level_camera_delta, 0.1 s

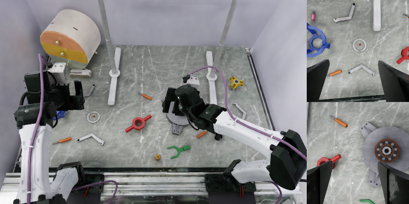R 115 807 465, -25 60 76, 95 29 9, 82. L -282 714 426, 7 65 75, 100 -7 -4, 90. Camera 954, 3 86 51, 100 -4 0

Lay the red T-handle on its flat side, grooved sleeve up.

R478504499499510493499
